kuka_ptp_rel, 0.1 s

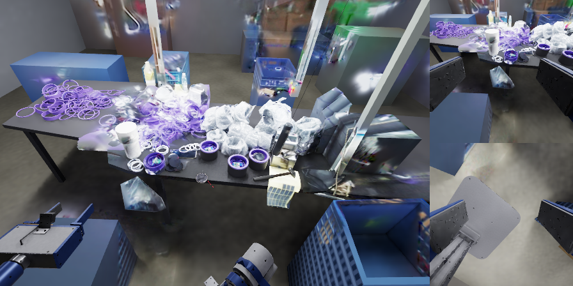R joints -93 99 42 -99 -10 94 6, 279 -29 131, 13 11 -99, 63 -77 0, 86. L joints -44 -88 109 -145 32 34 -21, 449 391 349, 93 -2 -36, -2 -100 0, 86. Torso joints 692. Base. Head 0 41. Camera 115 -3 896, 76 -2 -64, 0 -100 3

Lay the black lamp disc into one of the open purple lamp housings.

SET_base({forward 5.0, left 0.6, turn_left -0.02})
